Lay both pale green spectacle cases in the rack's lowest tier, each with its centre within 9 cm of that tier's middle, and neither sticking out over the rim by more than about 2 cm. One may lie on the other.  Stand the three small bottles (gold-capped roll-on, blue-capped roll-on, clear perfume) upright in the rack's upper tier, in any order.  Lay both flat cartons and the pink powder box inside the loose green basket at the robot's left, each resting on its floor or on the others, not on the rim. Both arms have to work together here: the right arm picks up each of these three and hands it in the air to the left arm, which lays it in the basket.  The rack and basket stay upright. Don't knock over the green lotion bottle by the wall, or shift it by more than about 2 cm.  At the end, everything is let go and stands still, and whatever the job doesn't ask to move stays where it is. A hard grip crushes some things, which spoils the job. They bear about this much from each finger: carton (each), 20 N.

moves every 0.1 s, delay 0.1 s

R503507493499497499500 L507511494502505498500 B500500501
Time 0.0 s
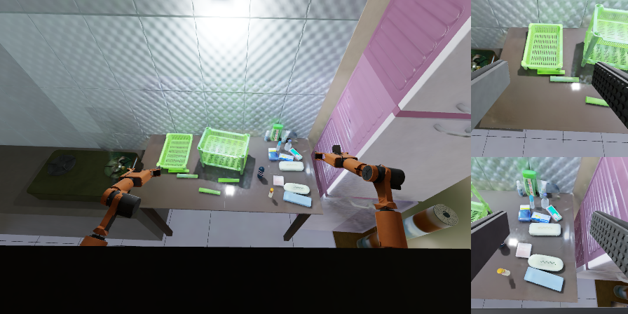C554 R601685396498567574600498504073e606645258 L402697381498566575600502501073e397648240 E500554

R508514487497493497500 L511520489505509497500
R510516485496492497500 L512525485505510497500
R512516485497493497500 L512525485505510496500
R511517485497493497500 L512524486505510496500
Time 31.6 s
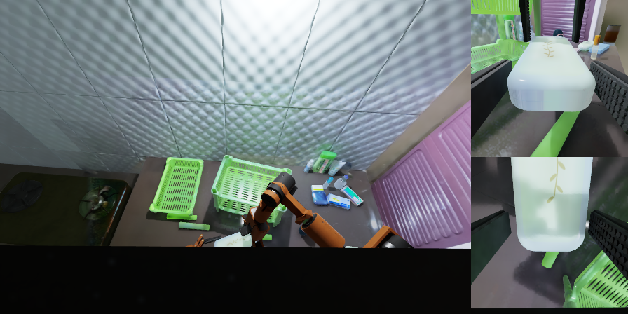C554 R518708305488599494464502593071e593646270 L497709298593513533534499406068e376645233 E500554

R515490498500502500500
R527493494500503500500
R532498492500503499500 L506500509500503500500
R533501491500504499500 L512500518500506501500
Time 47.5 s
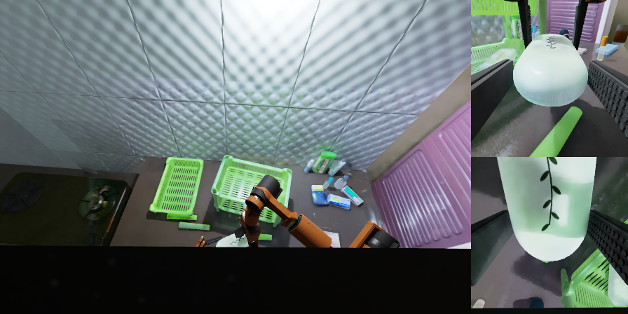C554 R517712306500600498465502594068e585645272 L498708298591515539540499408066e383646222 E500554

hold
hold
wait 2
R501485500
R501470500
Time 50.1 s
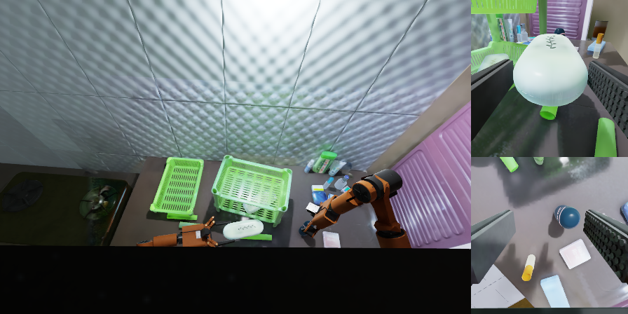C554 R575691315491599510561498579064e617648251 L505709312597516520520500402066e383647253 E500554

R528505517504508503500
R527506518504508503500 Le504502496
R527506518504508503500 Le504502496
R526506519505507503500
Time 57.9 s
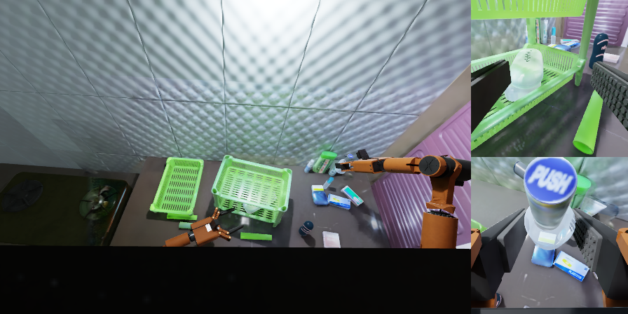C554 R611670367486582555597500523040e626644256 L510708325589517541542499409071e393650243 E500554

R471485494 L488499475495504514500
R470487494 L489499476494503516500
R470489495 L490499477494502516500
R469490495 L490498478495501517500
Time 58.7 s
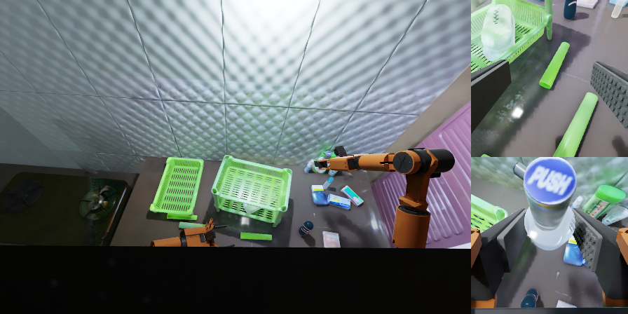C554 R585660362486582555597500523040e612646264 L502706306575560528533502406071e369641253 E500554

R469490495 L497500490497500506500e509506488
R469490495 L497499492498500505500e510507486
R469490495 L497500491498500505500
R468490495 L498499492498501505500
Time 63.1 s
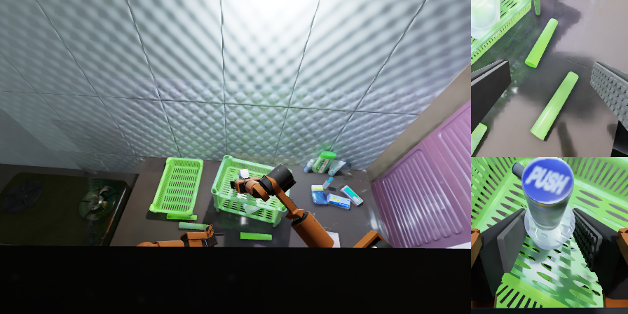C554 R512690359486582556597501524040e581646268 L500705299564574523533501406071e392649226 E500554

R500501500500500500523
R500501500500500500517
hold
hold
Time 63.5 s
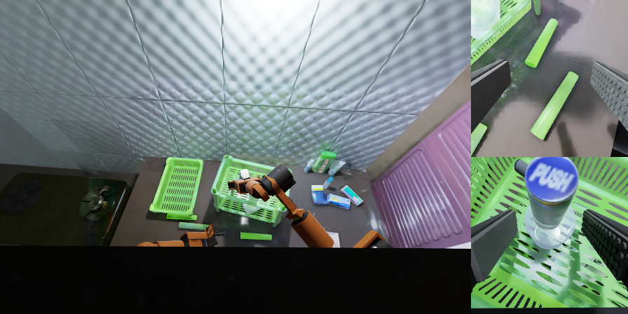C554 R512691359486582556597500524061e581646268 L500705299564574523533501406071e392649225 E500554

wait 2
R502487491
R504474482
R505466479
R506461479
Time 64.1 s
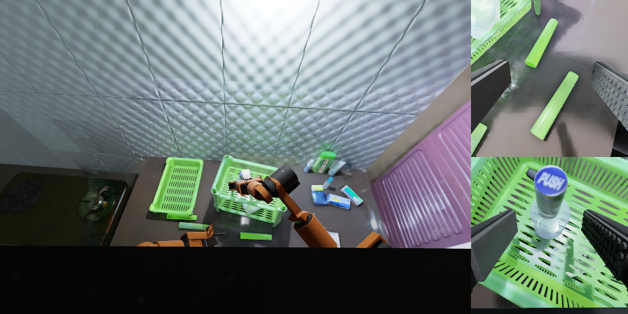C554 R513683354486582556597500524061e581646267 L500705299564574523533501406071e392649225 E500554

R515474481499501500500
R523487482499502500500
R528496484499503499500
R530501485498503499500
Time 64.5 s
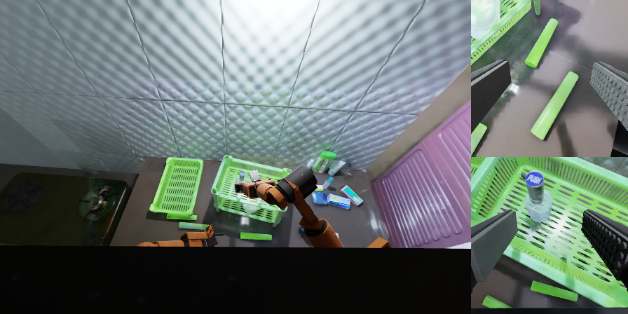C554 R520673346487582555598501522061e584647264 L500705299564574523533501406071e392649225 E500554

R531501485498503500500
R531502485499503500500
R531502485499503499500
R531502485498503499500
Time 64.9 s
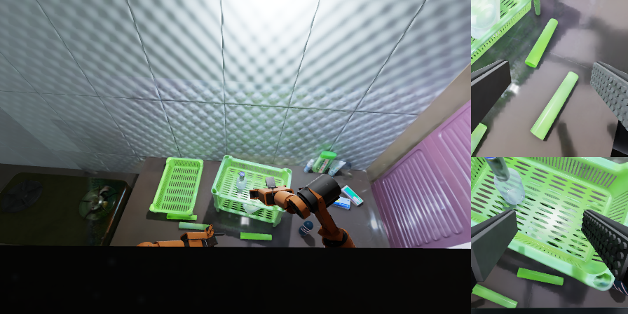C554 R533673339490584554599501517061e591649259 L500705299564574523533501406071e392649225 E500554

R531503485498503500500
R531504485498503500500
R530506485498503500500
R530507485499503500500e517502477
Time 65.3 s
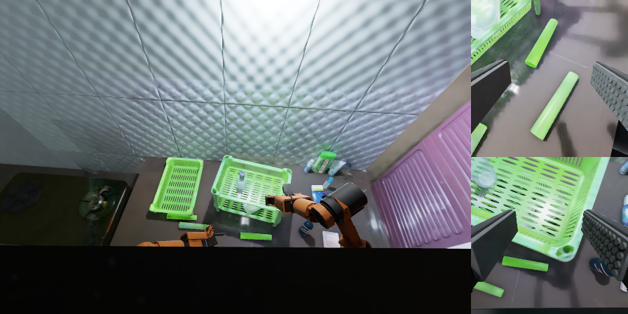C554 R547674333493585552599501512061e600651252 L500705299564574523533501406071e392649225 E500554

R530510485499503499500e517502474
R529511485498503499500
R529512486498503500512
R529514486498503500512
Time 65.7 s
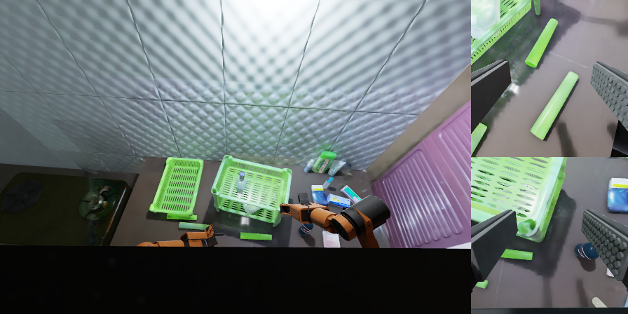C554 R559679327496586550600500508062e609651242 L500705299564574523533501406071e392649225 E500554

R528517486498503500509
R527518487499503500500
R527520486499503499500e519494469
R526521486498503499500e516493469
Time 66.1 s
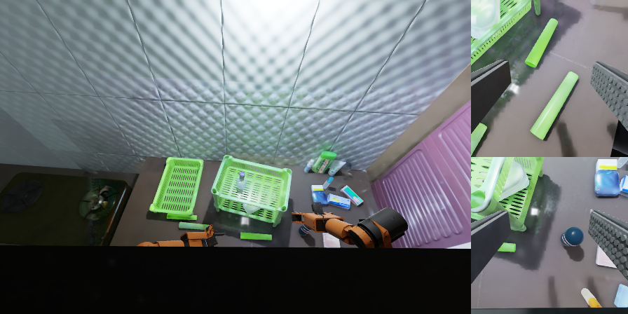C554 R571685321498587549600501503071e619649232 L500705299564574523533501406071e392649225 E500554

R524522487
R523523488499502500500
R523524488498503500500
R523524488
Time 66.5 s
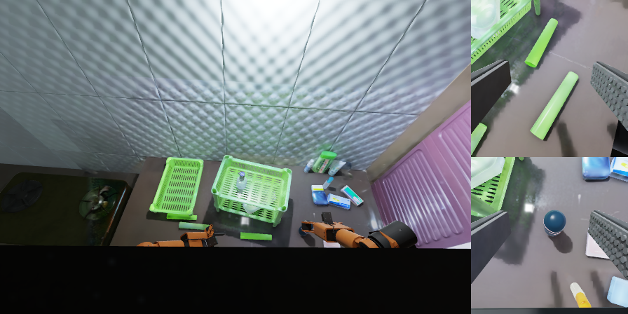C554 R581695316500588547600501500071e627645220 L500705299564574523533501406071e392649225 E500554

R523524488499502500500
R523524488499502500500e510490477
R522524489499502500500e507491478
R522524488499503500500
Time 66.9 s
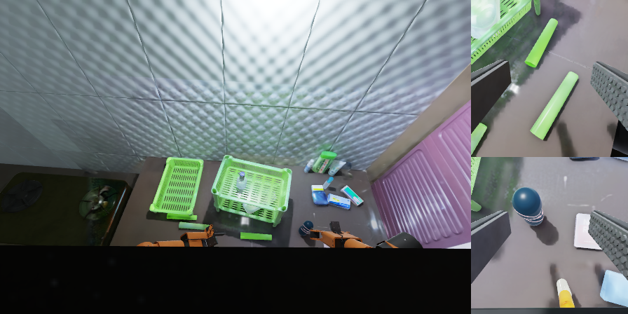C554 R590705311501589545600501496071e633640211 L500705299564574523533501406071e392649225 E500554

R522523488498502500500
R522524488498502500500
R522523489499502500500
R522523489499502500500
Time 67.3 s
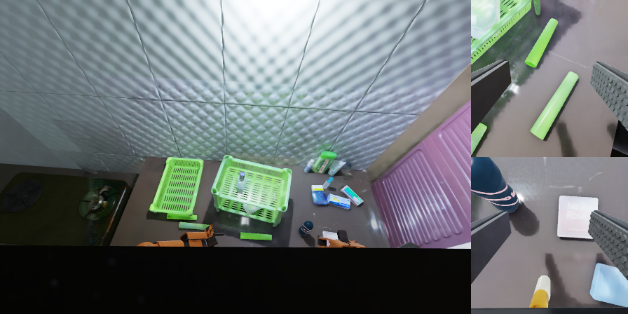C554 R600715306502590543600501493071e638636205 L500705299564574523533501406071e392649225 E500554

R513513493
R511512494499501499500
R513516494499502500500e500497493
R513514494
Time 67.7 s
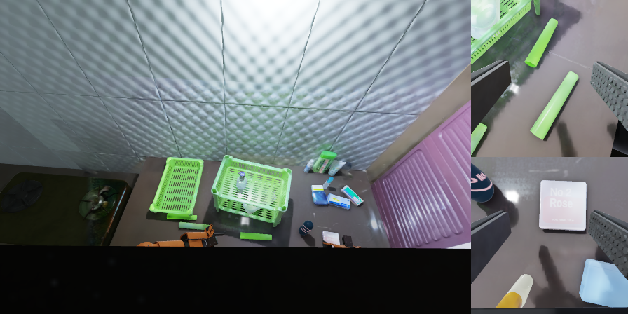C554 R606722303503591542600501491071e641633202 L500705299564574523533501406071e392649225 E500554

R507508496
R504508500
R502510503
R502509503
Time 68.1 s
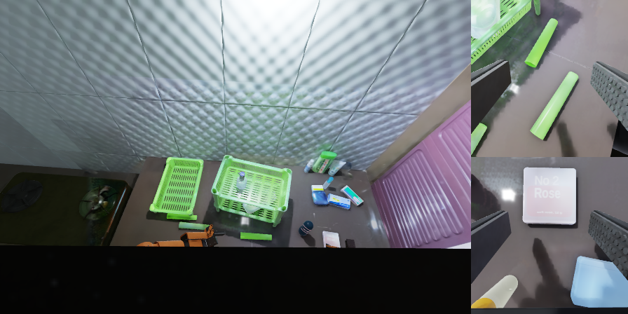C554 R610727302504591542599501489071e641632201 L500705299564574523533501406071e392649225 E500554

R501508502
R501506502
R501505502
R501505502
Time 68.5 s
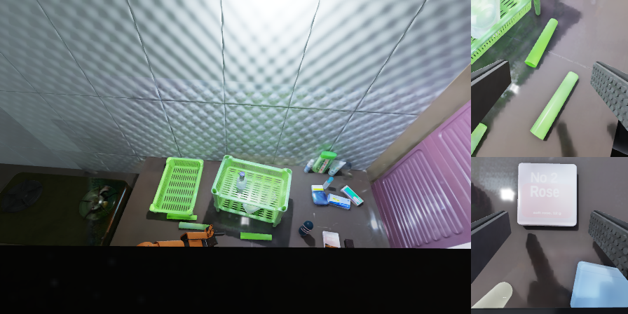C554 R611730302504591542599501489071e641633202 L500705299564574523533501406071e392649225 E500554

R501505501
R501505501
R501503501
hold
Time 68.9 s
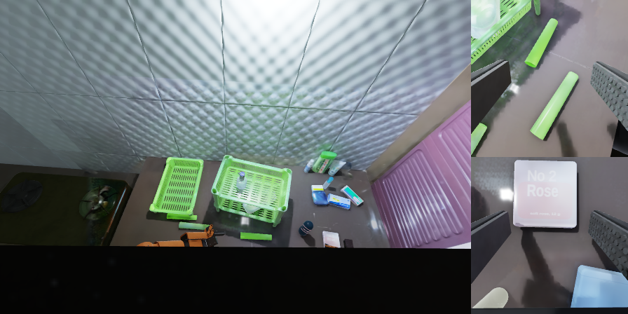C554 R611732303504591542599501489071e640634203 L500705299564574523533501406071e392649225 E500554

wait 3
R499502501500501500500
R497503502500502499500
R497503503500502499500
R498502502
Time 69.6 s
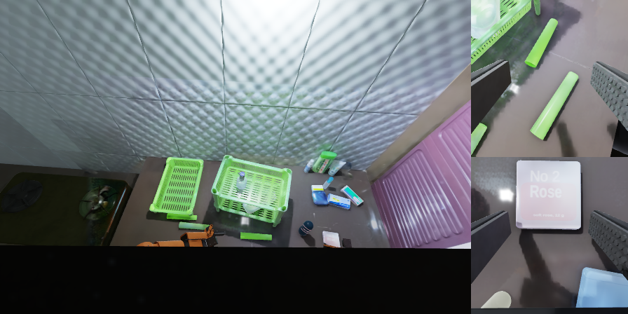C554 R610733304505591542599500488071e639635203 L500705299564574523533501406071e392649225 E500554

hold
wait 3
R501502500500501501500
R501503501
R501508504
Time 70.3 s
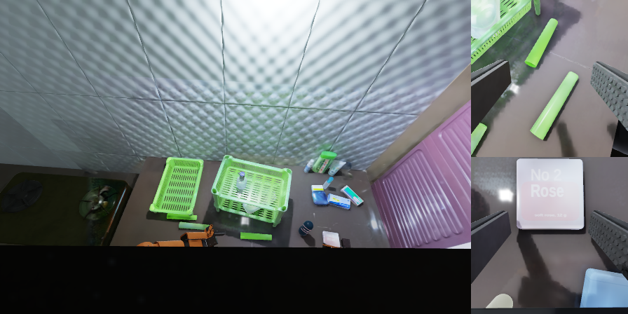C554 R610733304505591541599500487071e638635204 L500705299564574523533500406071e392649225 E500554

R501513506
R501508504500500500495
R500502501500500500495
R500500500500500500491
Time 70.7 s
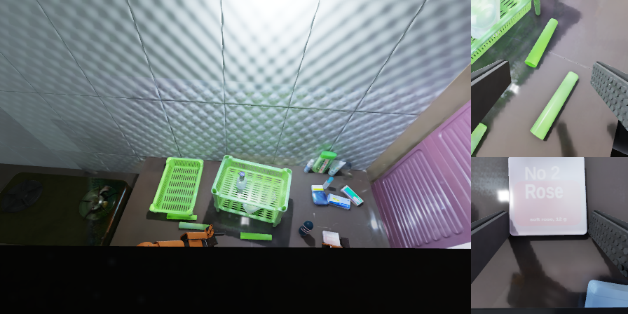C554 R611737306505591541599501486070e637636205 L500705299564574523533500406071e392649225 E500554

R500500500500500500491
R500500500500500500495
R500500500500500500495
R498484499500499500495
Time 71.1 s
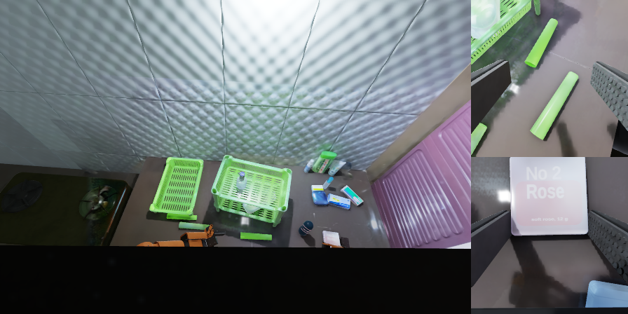C554 R611737306505591541599501486068e638636205 L500705299564574523533500406071e392649225 E500554

R497467499500498500505
R487471495499491500500
R477481490498485499500
R474484489499484499500
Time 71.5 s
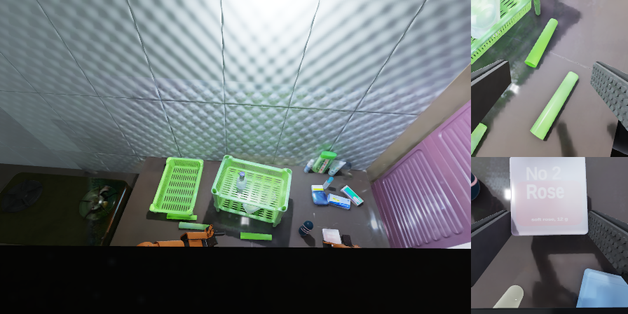C554 R606726304501591541600500496068e641634205 L500705299564574523533500406071e392649225 E500554

R473486487499483500500
R474486488498483500500
R474486489498483499500
R473486489499483500500
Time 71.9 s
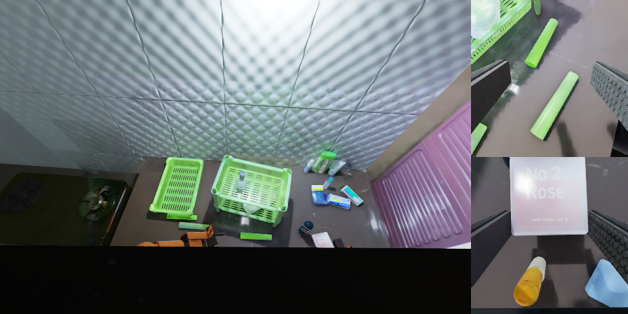C554 R594720299491592538598500522068e646632206 L500705299564574523533501406071e392649225 E500554

R473486488499483500500e503501505
R473486488499483499500e499503506
R472486488498484500500
R472487490498483500500
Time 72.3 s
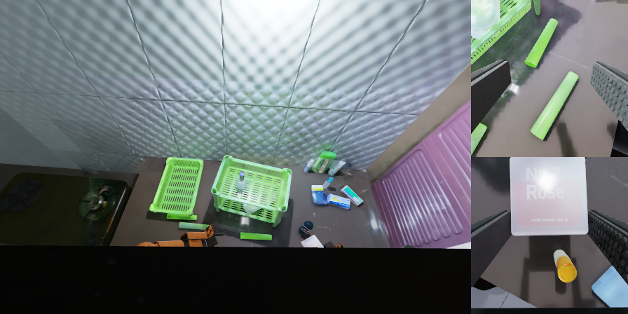C554 R582713294483593533588500547068e648632210 L500705299564574523533501406071e392649225 E500554

R472488491499482499500
R472489493499482499500
R471490495499482499500
R471492499499482499500e484515520
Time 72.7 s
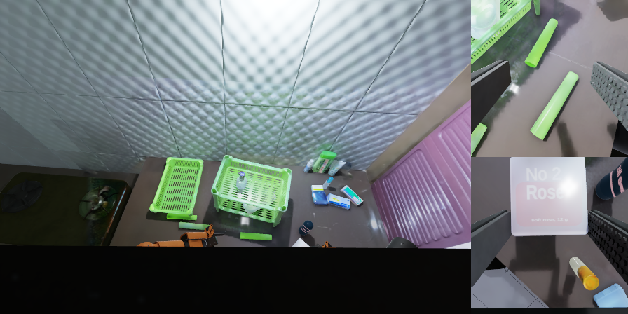C554 R570708290476594525572500570068e647635218 L500705299564574523533501406071e392649225 E500554

R470493501499482500500e480516521
R470495502499483500500
R471497506499483499500
R470499508499482499500
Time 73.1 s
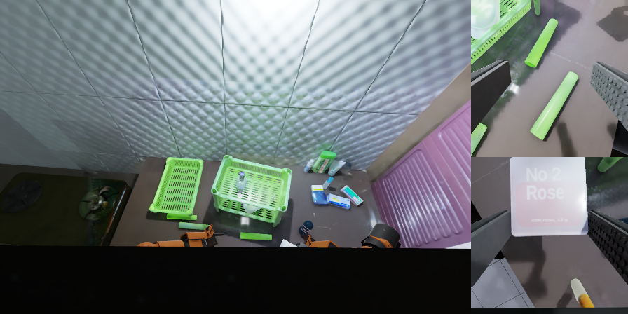C554 R557706290471594516550501587068e640641229 L500705299564574523533500406071e392649225 E500554

R471500510500482499500
R471502512500482498500
R470503513500482498500
R470502514500482499500
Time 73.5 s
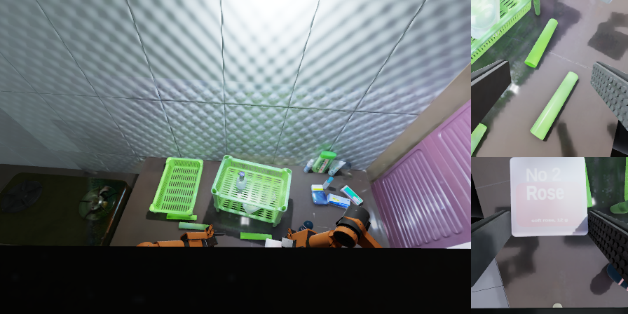C554 R545707294471595507523500597068e631646245 L500705299564574523533500406071e392649225 E500554

R471502514500482499500
R471503513500482499500e471502533
R470503513500482499500e470501532
R470503513500483498500
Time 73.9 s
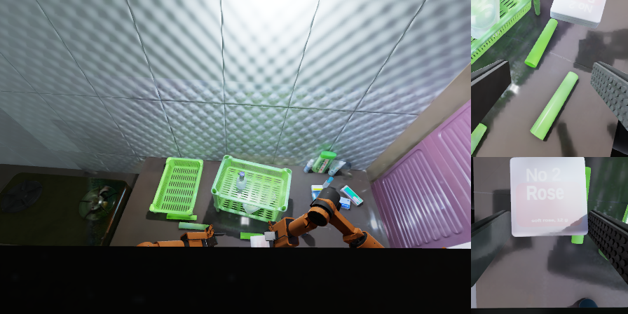C554 R532708300472596499495500600068e619647260 L500705299564574523533500406071e392649225 E500554

R470502513500483498500
R472502510499485499500
R476501507500488499500
R480501505500491500500
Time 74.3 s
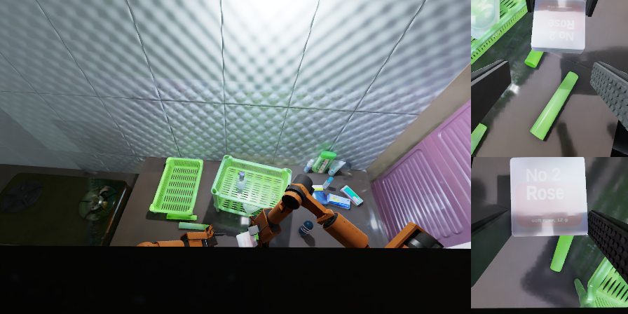C554 R520710304475597492471501596068e608645273 L500705299564574523533500406071e392649225 E500554

R490500502500496500500
R492500498
R490501497
R490500497
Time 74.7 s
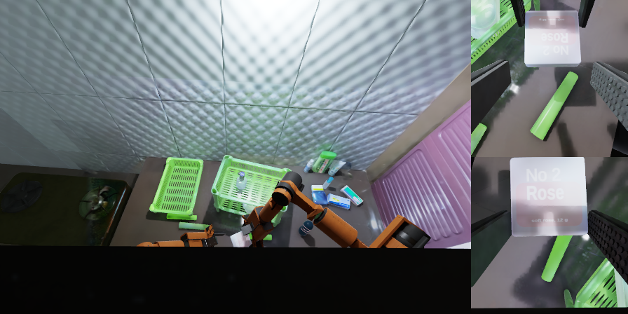C554 R515710305476597490466501594068e603644276 L500705299564574523533500406071e392649225 E500554

R492500497
R494500498
R494500498
R494500498
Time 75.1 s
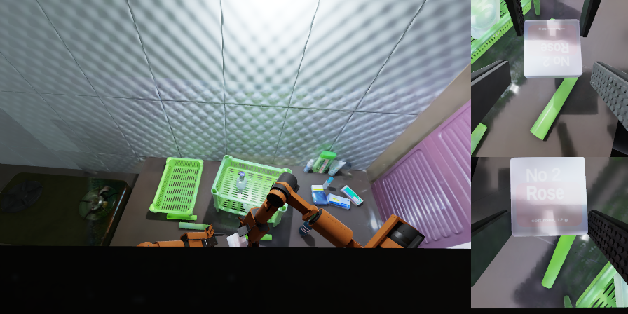C554 R512710303476597490465501594068e600644276 L500705299564574523533500406071e392649225 E500554

R495500499
R495500498
R496500499
hold
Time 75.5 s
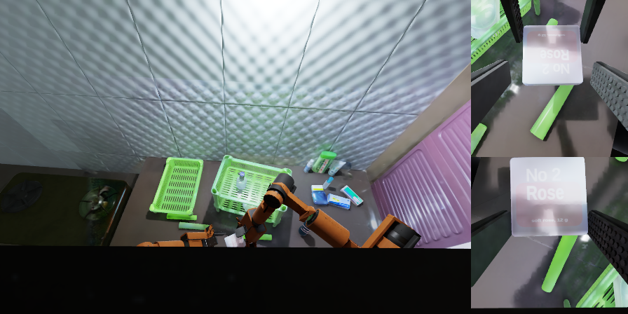C554 R510710303476597490465501594068e598644276 L500705299564574523533500406071e392649225 E500554

hold
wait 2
L500502500500499499500
L500504499500499498500
L500505499500499497500
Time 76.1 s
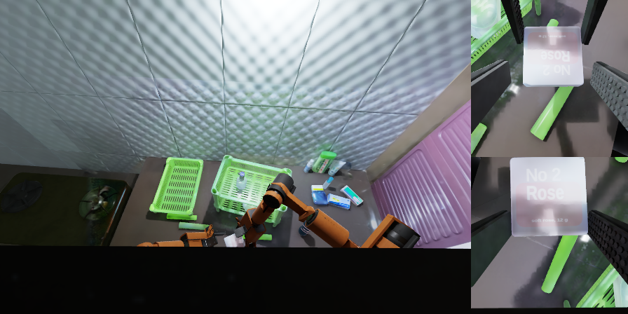C554 R510710303476597490465501594068e598644276 L500706299564573523534500406071e392649225 E500554

L500505499500498497500
L500505498500498497500
L500503499
hold
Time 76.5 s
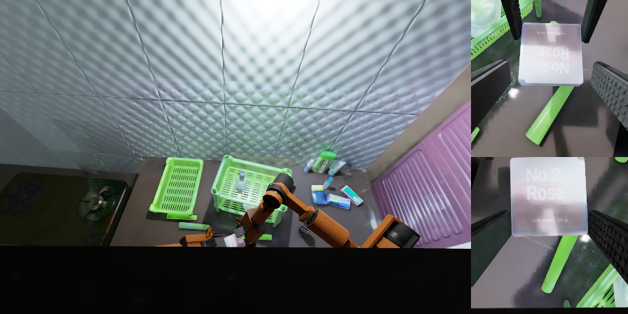C554 R510710303476597490465501594068e598644276 L500707298567570525536499407071e391648222 E500554

hold
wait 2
L502501500500499502500
L503502501500499505500
L505504502500500503500
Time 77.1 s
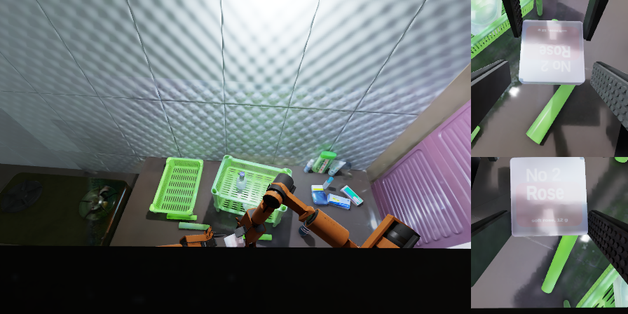C554 R510710303476597490466501594068e598644276 L500708299565572525537500407071e392649222 E500554

L506505503
L505506502
L504505502
L504504501
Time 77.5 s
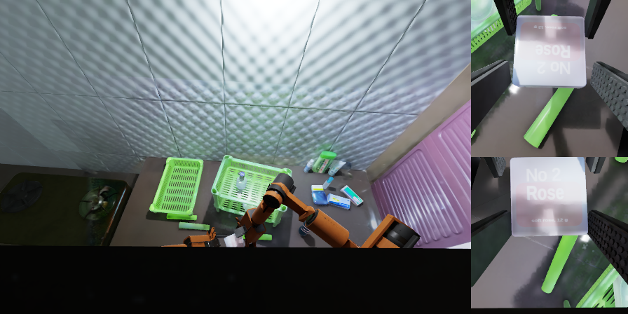C554 R510710303476597490466501594068e598644276 L502711299564573525537500407071e395649222 E500554

L503503501
L503503501
L503503501
L502503501
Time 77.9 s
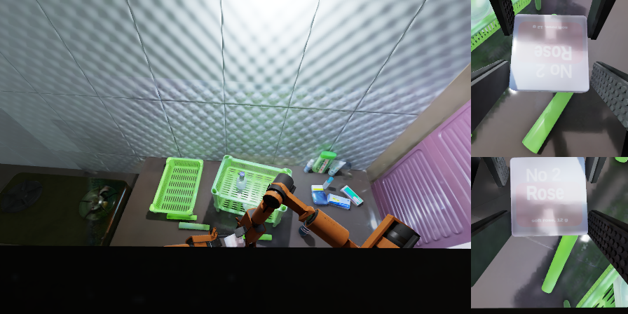C554 R510710303476597490466501594068e598644276 L503712299564573525537500407071e396650223 E500554

L501502501500500500495
L501500501500500500495
L500500500500500500495
L500500500500500500491
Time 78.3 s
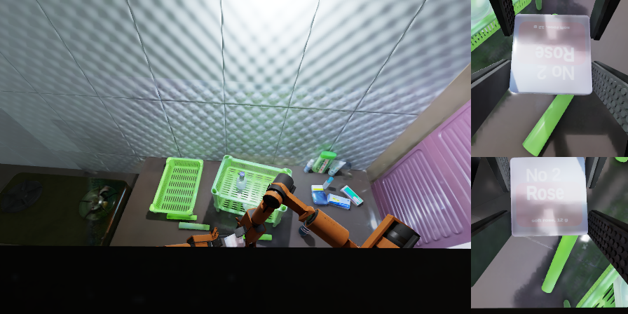C554 R510710303476597490466501594068e598644276 L503713300563573525537500407068e397650223 E500554

L500500500500500500495
L500500500500500500495
L500500500500500500495
L500501500500500500505
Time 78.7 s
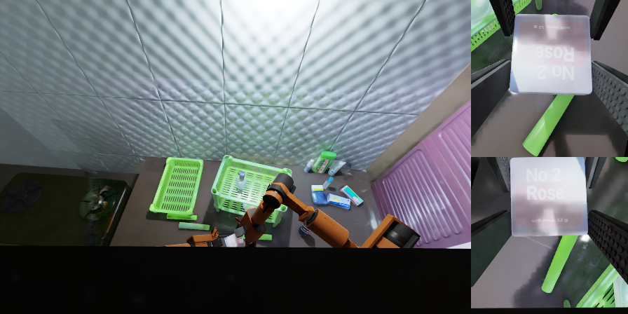C554 R510710303476597490465501594068e598644276 L504713300563573525537500407068e397650223 E500554

hold
hold
R500500500500499500514 L500500500500500500508
R500500500500499500506
R500500500500500500505
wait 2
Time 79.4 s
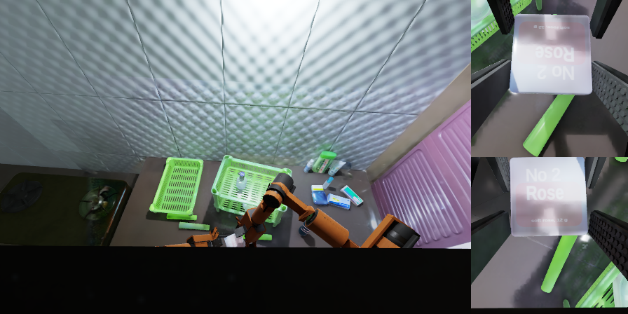C554 R510710303476597490465501594071e598644277 L504712300564573525537500407068e397650223 E500554

hold
R506487501
R513473502
R509482501
R517492499 L487500496
R528492498 L474500491
